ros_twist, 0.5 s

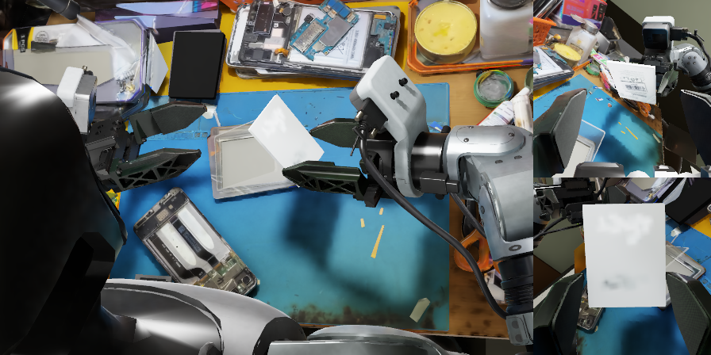R 208 -47 104, 10 97 -22, 80 -21 -57, 56. L 214 57 133, 30 -95 3, -80 -23 56, 68. Camera 5 -201 729, 26 28 -92, 13 -96 -26

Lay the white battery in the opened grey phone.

right_twist: {linear: {x: -0.007, y: 0.030, z: 0.038}, angular: {x: 0.58, y: 0.25, z: -0.22}}
right_gripper: {position: 0.044}
left_twist: {linear: {x: 0.004, y: -0.024, z: 0.035}, angular: {x: -0.38, y: 0.25, z: 0.03}}
left_gripper: {position: 0.068}
